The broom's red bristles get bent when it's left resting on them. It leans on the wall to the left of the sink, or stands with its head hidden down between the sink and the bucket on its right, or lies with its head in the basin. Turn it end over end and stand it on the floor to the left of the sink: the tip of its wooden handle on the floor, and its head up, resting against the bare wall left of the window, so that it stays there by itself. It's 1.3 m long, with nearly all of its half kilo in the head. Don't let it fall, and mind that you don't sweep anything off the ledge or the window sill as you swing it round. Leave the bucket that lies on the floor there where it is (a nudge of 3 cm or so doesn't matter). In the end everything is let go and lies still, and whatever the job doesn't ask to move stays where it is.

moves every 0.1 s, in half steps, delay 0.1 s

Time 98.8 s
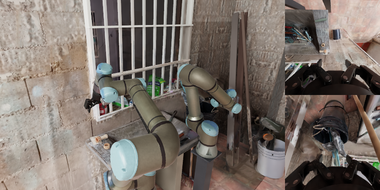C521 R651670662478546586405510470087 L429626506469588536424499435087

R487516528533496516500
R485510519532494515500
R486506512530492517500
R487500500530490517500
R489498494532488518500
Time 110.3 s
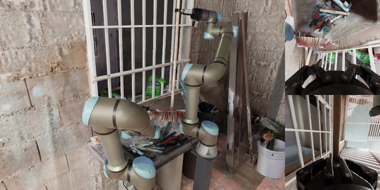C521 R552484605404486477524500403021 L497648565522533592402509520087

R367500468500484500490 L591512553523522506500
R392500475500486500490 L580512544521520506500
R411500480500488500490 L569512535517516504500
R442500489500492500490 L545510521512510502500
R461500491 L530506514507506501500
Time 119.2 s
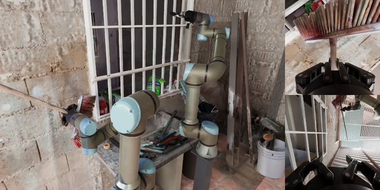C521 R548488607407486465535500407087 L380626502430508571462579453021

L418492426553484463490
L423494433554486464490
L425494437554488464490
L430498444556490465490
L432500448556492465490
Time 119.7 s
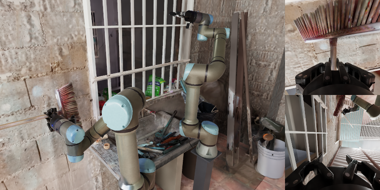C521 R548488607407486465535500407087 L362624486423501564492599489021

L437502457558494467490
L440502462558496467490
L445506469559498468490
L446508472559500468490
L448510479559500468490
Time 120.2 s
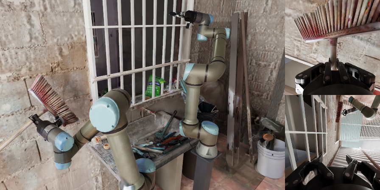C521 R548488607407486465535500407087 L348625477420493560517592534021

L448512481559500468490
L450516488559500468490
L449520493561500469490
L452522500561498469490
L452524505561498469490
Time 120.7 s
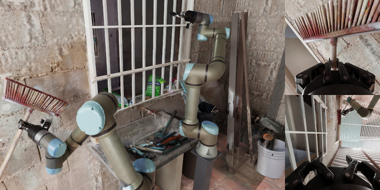C521 R548488607407486465535500407087 L336628474417486555537560571021

L454526509559498468490
L456528511558500470490
L461526510551498475490
L467524509546498478490
L478516508531498484490
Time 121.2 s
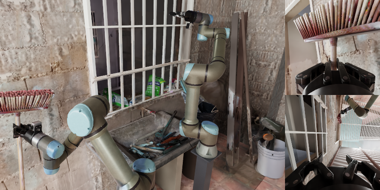C521 R548488607407486465535500407087 L326634476413483546544514589021

L485510506522500489490
L492504504508500496490
L496504502
hold
hold
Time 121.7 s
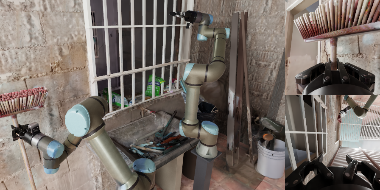C521 R548488607407486465535500407087 L324636476412482543544500590021

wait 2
L494508511497500497490
L488514518
L470532540492500491490
L457544553490500490490
L446556570484500487490
L444560573484500487490
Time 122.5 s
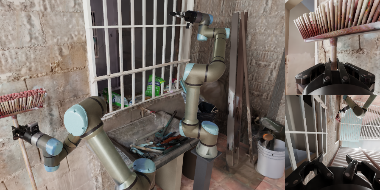C521 R548488607408486465535500407087 L318642484411489544544503590021

L451556564486500489490
L461552551489500491490
L475538531494500495490
L482532522
L489526514
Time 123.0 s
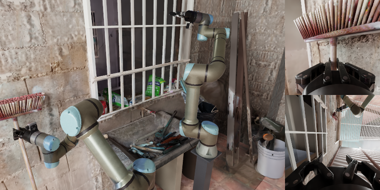C521 R548488607408486465535500407087 L309653496411500545545507589021

L489526514
L491524511
L492522509
L496514505
L497504503
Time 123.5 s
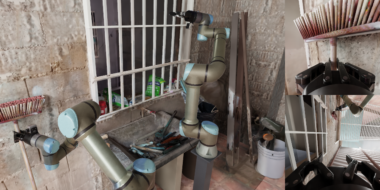C521 R548488607408486465535500407087 L307659498411500545545507589021

hold
hold
L500498500498500499529
L500498500498500499529
L500498500498500499529
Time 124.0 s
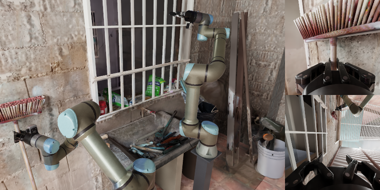C521 R548488607407486465535500407087 L307659498411500545545508589026

L500502500500500500520
L500502500500500500507
hold
hold
hold
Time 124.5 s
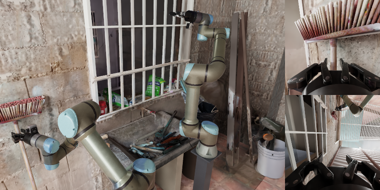C521 R548488607407486465535500407087 L307659498411500545545508589050

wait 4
L509500495500500500537
L522500489500500500537
L551498475500500500536
L570496464500500500522
L596496451502500501510
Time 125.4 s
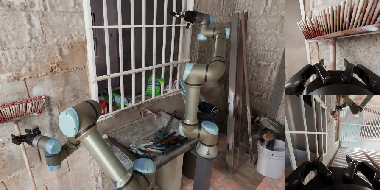C521 R548488607407486465535500407087 L313660496411501545545508589082

L606494444
L605494446
L593494451
L565496467
L544496477
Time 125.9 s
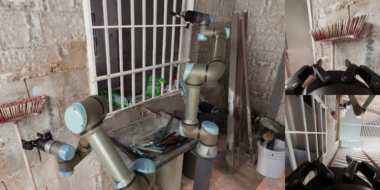C521 R548488607407486465535500407087 L334660485411500545545507589087

L519496489
L508496493
hold
hold
hold
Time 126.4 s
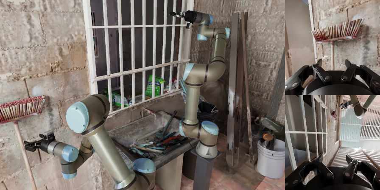C521 R548488607407486465535500407087 L338660483411500545545507589087

hold
hold
hold
hold
hold
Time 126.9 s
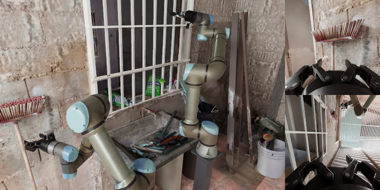C521 R548488607407486465535500407087 L338659482411500545545507589087

hold
hold
hold
hold
hold
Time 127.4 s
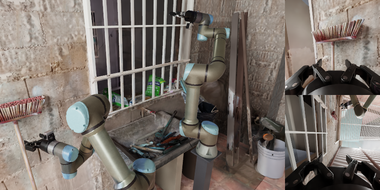C521 R548488607407486465535500407087 L338659482411500545545507589087

done
